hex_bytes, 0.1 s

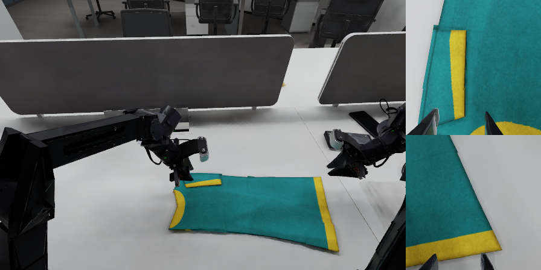R 400 534 406, -58 81 10, 41 17 90, 35. L -39 534 392, 49 87 3, 9 -1 -100, 40. Camera 621, 0 69 72, 100 0 0

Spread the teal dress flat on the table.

81582F8058297C57379617F77F382B8008008008F4
